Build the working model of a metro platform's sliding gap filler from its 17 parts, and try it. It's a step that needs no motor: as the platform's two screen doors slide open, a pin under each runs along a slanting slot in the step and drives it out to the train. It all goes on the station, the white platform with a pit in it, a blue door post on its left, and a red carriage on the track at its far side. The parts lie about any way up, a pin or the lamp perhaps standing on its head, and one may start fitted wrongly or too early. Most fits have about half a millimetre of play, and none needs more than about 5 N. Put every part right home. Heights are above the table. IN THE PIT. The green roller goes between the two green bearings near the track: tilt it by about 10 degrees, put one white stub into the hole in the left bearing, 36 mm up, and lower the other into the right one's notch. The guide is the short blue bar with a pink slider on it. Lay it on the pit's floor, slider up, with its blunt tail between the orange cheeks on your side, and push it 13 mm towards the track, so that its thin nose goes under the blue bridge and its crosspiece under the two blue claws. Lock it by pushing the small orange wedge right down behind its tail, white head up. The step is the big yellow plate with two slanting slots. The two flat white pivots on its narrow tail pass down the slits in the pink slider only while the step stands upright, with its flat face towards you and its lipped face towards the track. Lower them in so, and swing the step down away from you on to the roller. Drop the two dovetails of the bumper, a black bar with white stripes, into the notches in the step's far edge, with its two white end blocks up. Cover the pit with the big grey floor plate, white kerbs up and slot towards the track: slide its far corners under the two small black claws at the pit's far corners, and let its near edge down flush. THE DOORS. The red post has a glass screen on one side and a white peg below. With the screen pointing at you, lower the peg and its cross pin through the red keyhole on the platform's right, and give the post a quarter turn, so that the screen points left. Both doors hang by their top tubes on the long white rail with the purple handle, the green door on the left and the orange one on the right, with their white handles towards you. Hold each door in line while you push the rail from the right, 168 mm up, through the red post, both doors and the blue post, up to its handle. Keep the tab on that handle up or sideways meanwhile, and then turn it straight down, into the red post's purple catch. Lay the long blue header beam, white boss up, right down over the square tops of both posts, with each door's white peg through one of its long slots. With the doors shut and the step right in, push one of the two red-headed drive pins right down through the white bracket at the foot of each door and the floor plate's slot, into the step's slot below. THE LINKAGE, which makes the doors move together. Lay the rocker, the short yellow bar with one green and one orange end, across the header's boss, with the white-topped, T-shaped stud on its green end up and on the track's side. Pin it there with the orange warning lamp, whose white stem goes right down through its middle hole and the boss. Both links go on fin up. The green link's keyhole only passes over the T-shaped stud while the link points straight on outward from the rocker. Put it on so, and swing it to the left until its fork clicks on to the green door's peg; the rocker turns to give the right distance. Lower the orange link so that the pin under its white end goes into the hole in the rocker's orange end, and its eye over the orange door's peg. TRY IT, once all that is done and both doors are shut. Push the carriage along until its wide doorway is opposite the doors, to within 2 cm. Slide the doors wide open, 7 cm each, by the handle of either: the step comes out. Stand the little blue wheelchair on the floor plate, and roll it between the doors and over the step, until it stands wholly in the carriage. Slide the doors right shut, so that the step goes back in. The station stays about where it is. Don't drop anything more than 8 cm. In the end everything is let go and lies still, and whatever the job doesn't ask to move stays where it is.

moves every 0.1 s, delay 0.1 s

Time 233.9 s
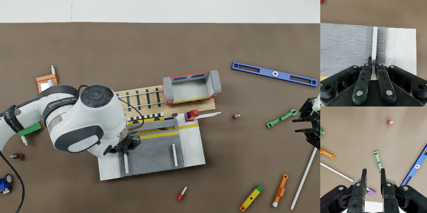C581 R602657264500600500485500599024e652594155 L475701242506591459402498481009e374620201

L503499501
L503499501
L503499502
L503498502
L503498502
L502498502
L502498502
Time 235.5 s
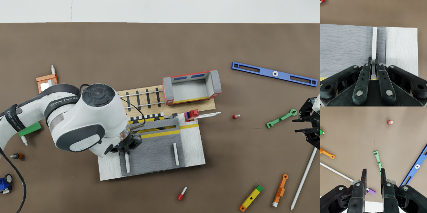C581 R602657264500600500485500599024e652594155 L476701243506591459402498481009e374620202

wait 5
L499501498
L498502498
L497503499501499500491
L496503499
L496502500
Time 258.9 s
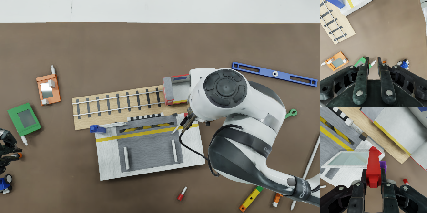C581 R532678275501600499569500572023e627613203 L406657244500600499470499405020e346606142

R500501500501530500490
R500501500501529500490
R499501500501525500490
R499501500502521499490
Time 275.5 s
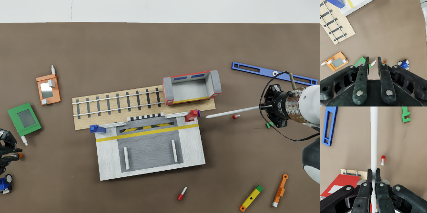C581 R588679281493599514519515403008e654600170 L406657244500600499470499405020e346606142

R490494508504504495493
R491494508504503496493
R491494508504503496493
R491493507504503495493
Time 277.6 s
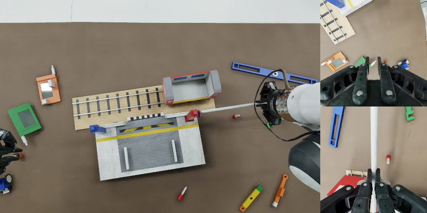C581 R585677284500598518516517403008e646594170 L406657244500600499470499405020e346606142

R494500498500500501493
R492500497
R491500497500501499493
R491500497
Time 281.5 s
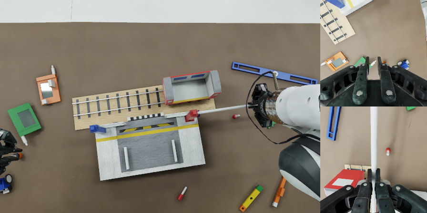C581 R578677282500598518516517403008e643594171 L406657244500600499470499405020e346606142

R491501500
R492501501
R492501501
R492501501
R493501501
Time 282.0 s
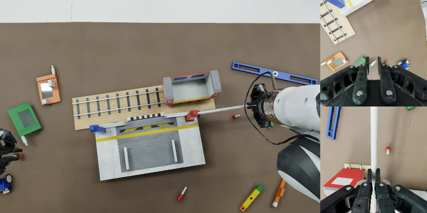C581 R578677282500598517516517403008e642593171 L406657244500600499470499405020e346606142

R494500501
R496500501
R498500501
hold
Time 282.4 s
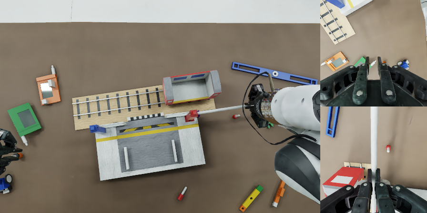C581 R576678282500598517516517403008e642593172 L406657244500600499470499405020e346606142

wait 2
L499497500501499500500e501499498
L495491503501495501500e506494495
L489481506502489502500e514486491
L483468510504482504500e525476486
L478455515505475506500e539465482
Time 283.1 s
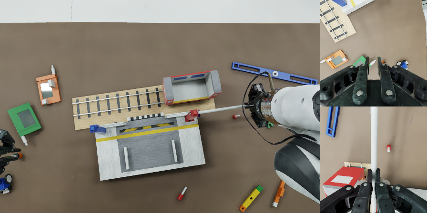C581 R576678282499598518516517403008e642594172 L405655244500600501476501403020e347605140

L476446519505469508500e556453482
L480440521505464510500e574444486
L487439525505460511500e590439493
L497441531504457512500e603440505
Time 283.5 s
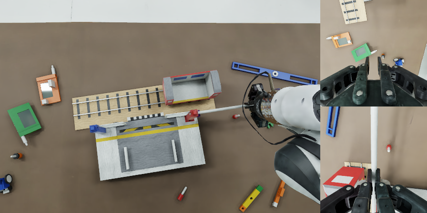C581 R576678282499598518516517403008e642594172 L397637248494599510511510401020e358597134

L506449539504456512500e611445519
L514460549503455511500e616453536
L521475559503456510500e615465553
L525493569502456508500e610478569
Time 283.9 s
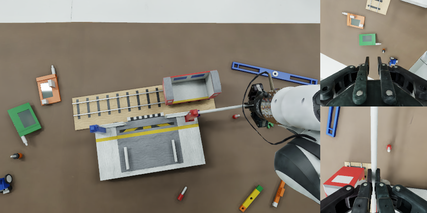C581 R576678282499598518516518403008e642594172 L398624254483598512547519414020e378586135

L527513577501458506500e600493584
L525533584499459503500e586507597
L521553588497461500500e569521606
L514570589496462497500e551534612
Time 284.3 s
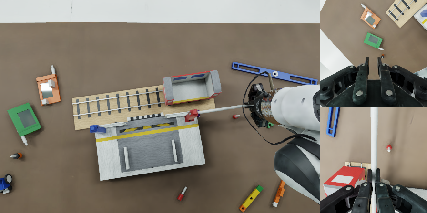C581 R576678282499598518516518403008e642594172 L405627274473596504581525446020e404583155

L508583587495463494500e533545612
L502591581494464492500e517554608
L497596574494466489500e502560601
L492597566493468487500e490564592
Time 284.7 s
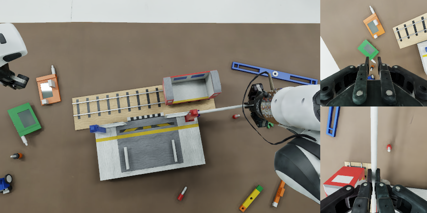C581 R576678282499598518516518403008e642594172 L405652294479597491596519480020e412592180

L489593557494470486500e482566581
L489586548494472486500e477564569
L490577539495475486500e475560557
L493565532495479487500e476554546
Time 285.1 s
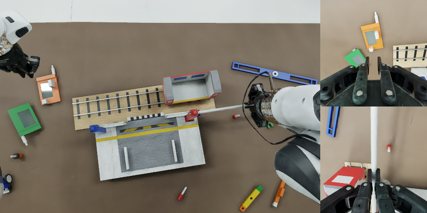C581 R576678282499598518516518403008e642594172 L399674305492598482599510506020e408605197

L497551525496484489500e480546536
L501536519497489491500e486536526
L506523513498494493500e492526518
L509514509498497494500
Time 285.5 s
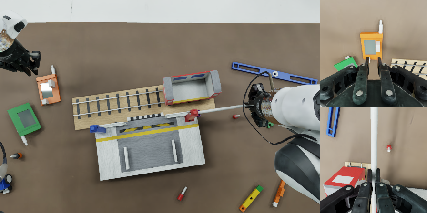C581 R576678282499598518516518403008e642594172 L395687311502598479597503522020e403614206

L511510506499499495500
L510509505499499495500
L509511504498499495500
L509512504498500495500
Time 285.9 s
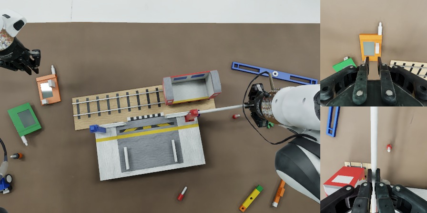C581 R576678282499598518516518403008e642594172 L396687311503598479597502524020e402616207

L506511504498500496500
L504510504
L501506503
L500501502
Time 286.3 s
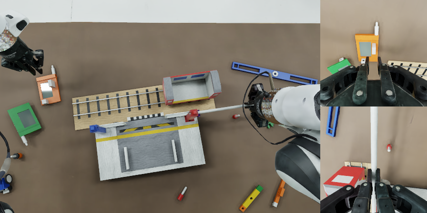C581 R576678282499598518516518403008e642594172 L397691312507597478597499525020e402619208

L500497500
L500496499
L500497498
L500499498
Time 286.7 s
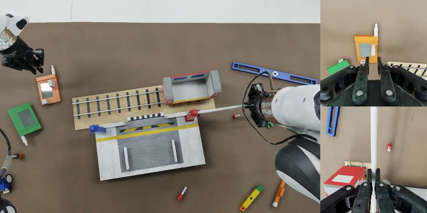C581 R576678282499598518516518403008e642594172 L397690313507597478597499525020e402620209

L500500498
L500500498
L500500498
L500500498
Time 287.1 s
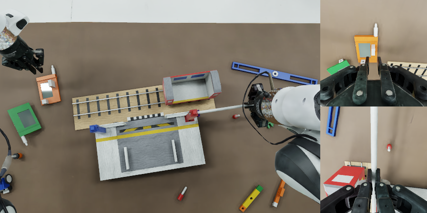C581 R576678282499598518516518403008e642594172 L397690313507597478597499524020e402620209

L500500498
L501515494500500500523
R500499500 L502530491500500500523
L502538489500500500522
L503538488500500500509
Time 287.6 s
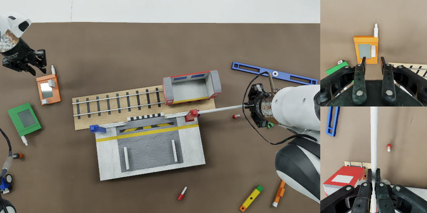C581 R576678282499598518516518403008e642594172 L397695312507597477597499524038e402620209

L503524489
L503510492
L502500495
L502496497
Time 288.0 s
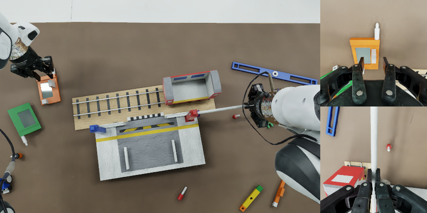C581 R576678282499598518516518403008e642594172 L398703310507597476597499524043e402619208

L501497498
L501499498
L501500498
L501501498
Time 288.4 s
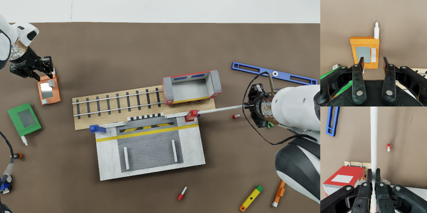C581 R576678282499598518516518403008e642594172 L398702310507597477597498524043e402617207

hold
hold
hold
hold
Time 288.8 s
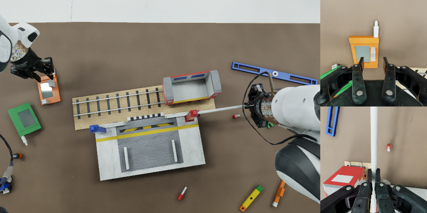C581 R576678282499598518516518403008e642594172 L399702309507597478597498524043e402616207

hold
hold
hold
hold
hold
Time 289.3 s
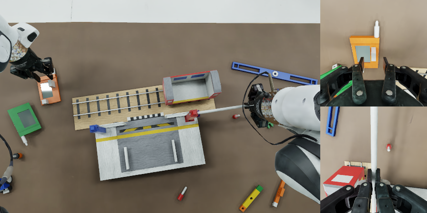C581 R576678282499598518516518403008e642594172 L398702309507597478597498524043e402616207

L500511499
L501523497
L501531495
L502535493
L502529493
L502523495
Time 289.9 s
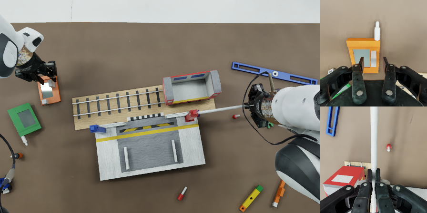C581 R576677282499598518516517403008e642594172 L399710308507597478597499524043e402616207

L501513497
L500507499
L500503500
L500502500
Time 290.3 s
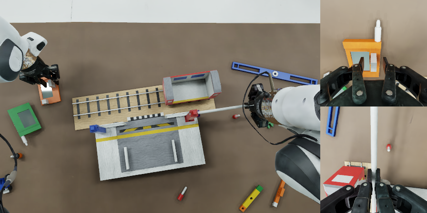C581 R576677282499598518516518403008e642594172 L399714307507597478597499524043e403616207

L500502500
L500502500
L500502500
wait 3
L500501501501500501460
L500501501501500501460
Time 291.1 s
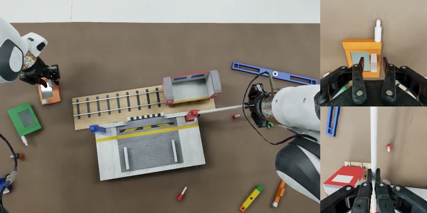C581 R576677282499598518516518403008e642594172 L399714307507597478597499524043e403616207

L500500500500500501460
L500499499500500500474
L500499499500500500487
L500499499500500500487
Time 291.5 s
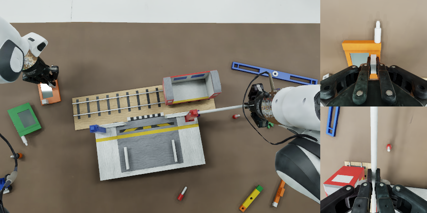C581 R576677282499598518516518403008e642594172 L399715307507597478597499524013e403616207

L500499499500500500487
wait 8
L500489499
L500479500
L504459499501500501490
L507443496502500501490
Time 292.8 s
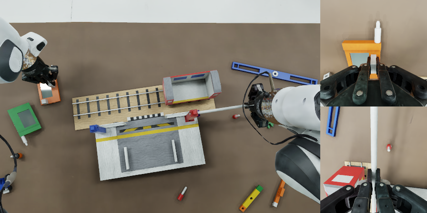C581 R576677282499598518516518403008e642594172 L399713307507597479597498524013e403614206

L519427492505500502490
L528419488509500502490
L536416483511499503490
L540417478512499503490
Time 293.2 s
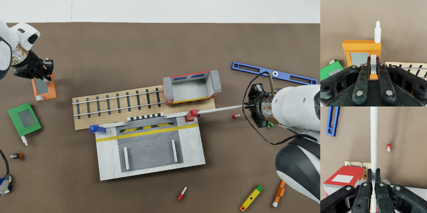C581 R576677282499598518516518403008e642594172 L404693307506599485597497522013e405606198

L543421476514499504490
L544426476516499505490
L546432475518499505490
L549436474519499506490
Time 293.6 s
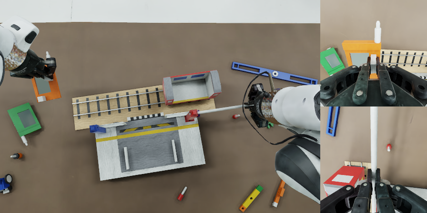C581 R576677282499598518516518403008e642594172 L421666301505600502598495521013e409592180

L554444473521499506490
L557450472522499506490
L562460471524499506490
L564467470525499506490
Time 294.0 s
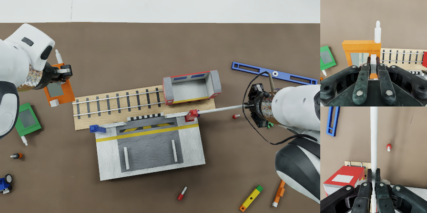C581 R576677282499598518516518403008e642594172 L437651295501598520598495520013e411585164

L566477470527499507490
L568484470527500506490
L569492471528500506490
L569496472528500506490
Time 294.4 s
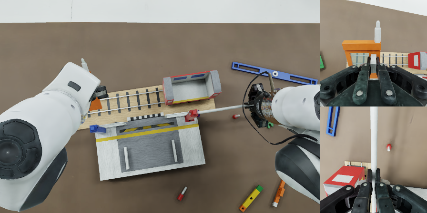C581 R576677282499598518516518403008e642594172 L460645286495589545598496518013e412581149

L568502473528500505490
L569506475527500504490
L568513477527500504490
L568518480526500504490
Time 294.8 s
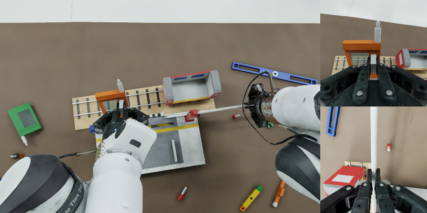C581 R576677282499598518516518403008e642594172 L484650274489571570599499516013e415581142

L568526484525500503490
L568533489524499502490
L567540494523499502490
L569545496522499501490
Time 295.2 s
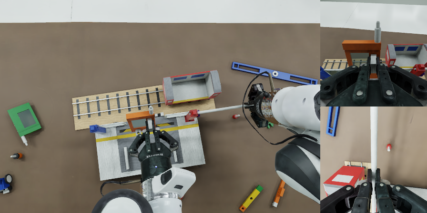C581 R576677282499598518516518403008e642594172 L500659265486552584599502515013e420582146

L568546498519499500490
L568545502518499499490
L556539514514499498490
L544535526511498497490
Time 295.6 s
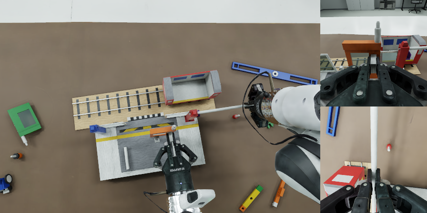C581 R576677282499598518516518403008e642594172 L517677257486533593599505513013e431588163

L529525535507497496490
L518514540505497495490
L513502535504497495490
L512495526503498495490
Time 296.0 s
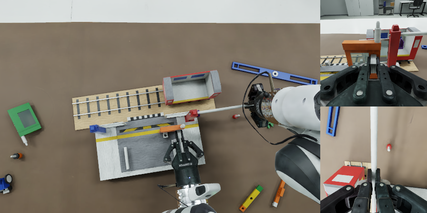C581 R576677282499598518516518403008e642594172 L521686262485530594599504514013e438595173

L512494519502498496490
L512494516502499496490
L512494516502499496490
L512494516502499496490
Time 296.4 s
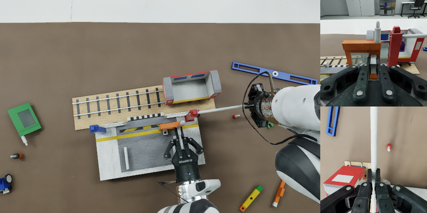C581 R576677282499598518516518403008e642594172 L521686264485529594599504515013e438596174

L511495515502499496490
L508496512502499497490
L505497508
L501497503
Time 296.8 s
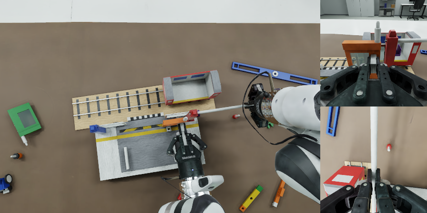C581 R576677282499598518516518403008e642594172 L523685267485529595599501515013e439597176

L499497500
L498497498
L499497497
L499497497
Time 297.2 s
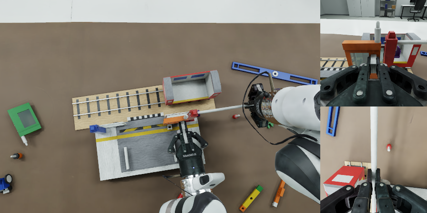C581 R576677282499598518516518403008e642594172 L524685269485528595599500516013e440598177

L499498497
L499498497
L498498498
L498499498
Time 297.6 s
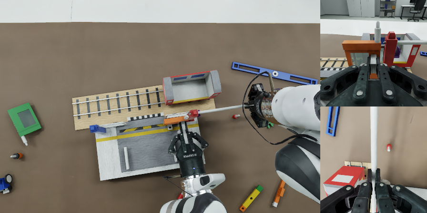C581 R576677282499598518516518403008e642594172 L524685268485528595599500516013e440598177

L498499499
L497499499
L497499499
L497499499
L498499499
L498498499
L498498499
L498498500
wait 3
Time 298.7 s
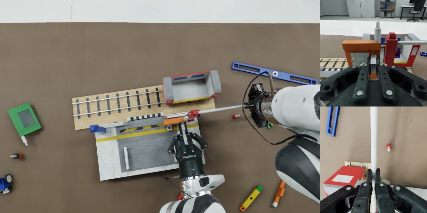C581 R576677282499598518516518403008e642594172 L524684268485527595599500516013e439597176

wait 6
L502502503
L502503506
L502504509
L503505512
L505505510
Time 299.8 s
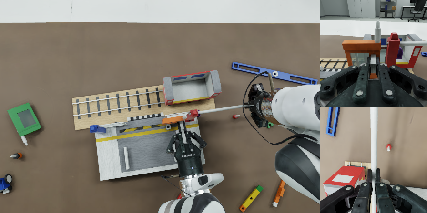C581 R576677282499598518516518403008e642594172 L522685269484527595599501516013e439597176

L506504508
L507504506
L508504505
L508504505
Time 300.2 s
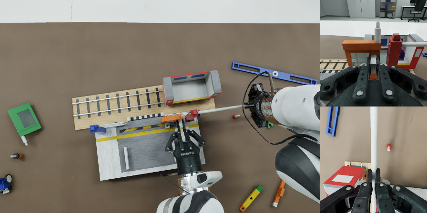C581 R576677282499598518516518403008e642594172 L522685270484527595599501516013e439597177

L508504505
L507504504
L506504504
L504504503
L503503502
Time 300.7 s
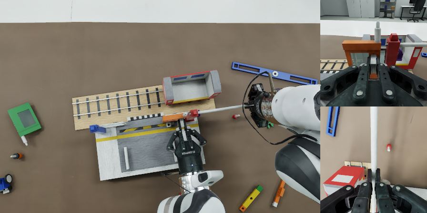C581 R576677282499598518516518403008e642594172 L523685271485528595599500516013e440598178

L502501501
hold
L500498499
L499498498
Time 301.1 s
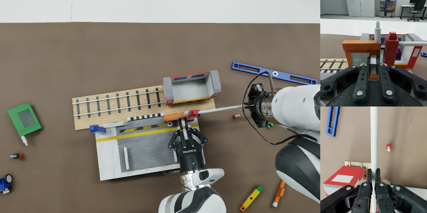C581 R576677282499598518516518403008e642594172 L524686271485528595599500516013e440599179

L499499498
L499499498
L499499498
L499499498
L499499498
L499499498
L498498498
L498497497
L497497498
L497497498
L497497498
L497497498
L497497498
L497497498
L497497498
L497497498
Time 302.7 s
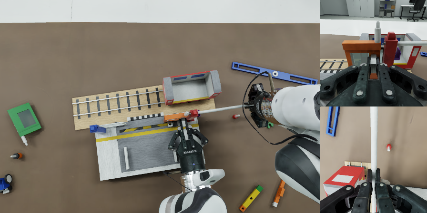C581 R576677282499598518516518403008e642594172 L524686271485528595599500515013e440599178

L497498498
L497499498
L497499499
L498500499
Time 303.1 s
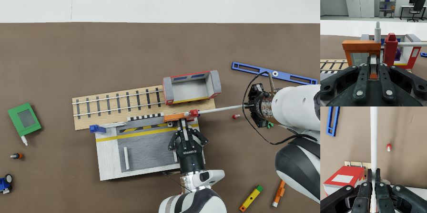C581 R576677282499598518516518403008e642594172 L524685271485527595599500515013e440599178

hold
hold
L499502501
hold
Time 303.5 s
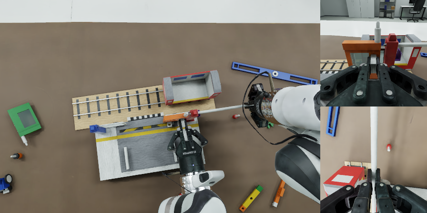C581 R576677282499598518516518403008e642594172 L524685271485527595599501515013e440598178

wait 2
R498500500
R496500499
R493500499
R492500499
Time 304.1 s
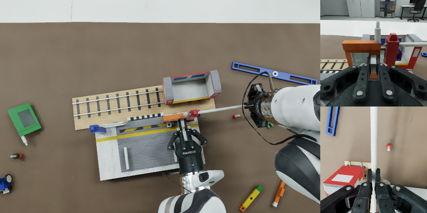C581 R575677282499598518516518403008e642594172 L523685271485528595599501516013e440598178

R492500499
R492499499
R493499499
R493499499
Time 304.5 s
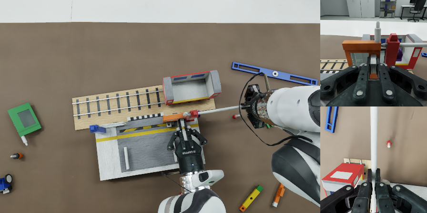C581 R573677281498598517517518403008e642594172 L523685271485528595599501516013e440598178

R495499500
R497499500
hold
hold
